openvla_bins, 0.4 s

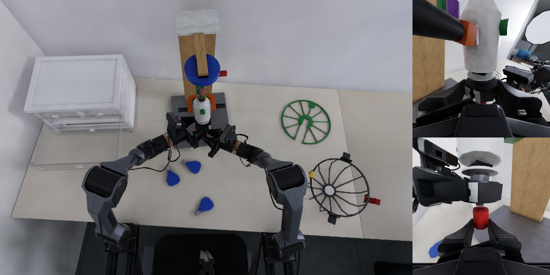R -6 -14 1035, -87 -38 31, 49 -71 51, 28. L -20 -51 978, 85 -43 31, 53 65 -54, 62. Camera 1088, 2 -37 -93

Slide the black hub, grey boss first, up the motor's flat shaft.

129 128 126 127 126 127 0 128 128 128 128 128 128 53
